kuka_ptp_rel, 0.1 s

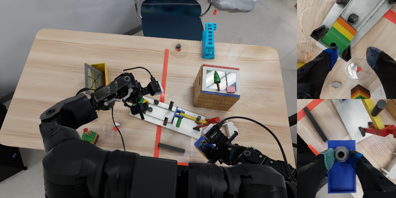R joints -3 79 -57 117 42 -4 -12, 161 -152 116, 36 44 -82, 77 -64 -1, 22. L joints -42 -33 63 88 -48 -17 73, 282 93 105, 9 -15 -98, -90 -44 -1, 43. Camera -6 22 863, 38 5 -92, 13 -99 0

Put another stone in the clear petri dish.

R: GRIP(0.0)
L: PTP_REL {A1 -0.67, A2 2.54, A3 0.29, A4 -2.97, A5 0.59, A6 0.07, A7 -0.33}
L: GRIP(43.8)
